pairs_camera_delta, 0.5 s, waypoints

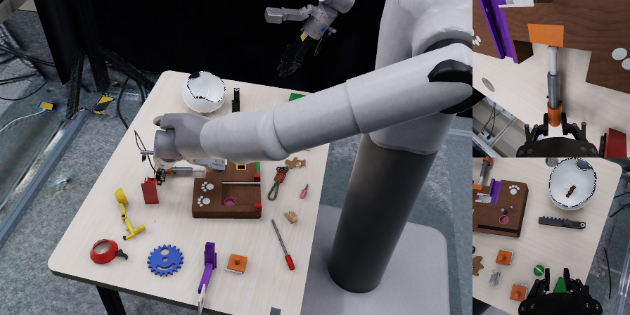R 138 -257 1397, -50 64 58, -15 -72 68, 24. L -211 32 1295, -27 23 93, -1 97 -24, 22. Camera 984, 0 -69 -72

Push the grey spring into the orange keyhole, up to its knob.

R: position x=-30 y=+33 z=-24 rotation rx=+0.9 ry=-16.1 rz=-12.9 grip=-9 | L: position x=+0 y=+0 z=+0 rotation rx=+0.0 ry=+0.0 rz=+0.0 grip=-22
